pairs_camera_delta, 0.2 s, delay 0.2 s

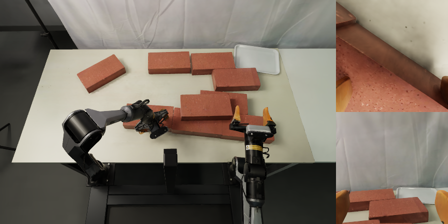R 316 -3 779, 11 -92 37, 99 10 -3, 100. L -62 59 989, 16 28 95, -86 50 -1, 100. Camera 952, -1 -46 -89

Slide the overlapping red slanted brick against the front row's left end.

R: position x=+0 y=+0 z=+0 | L: position x=-9 y=-27 z=-29 rotation rx=+0.1 ry=-4.2 rz=-6.4
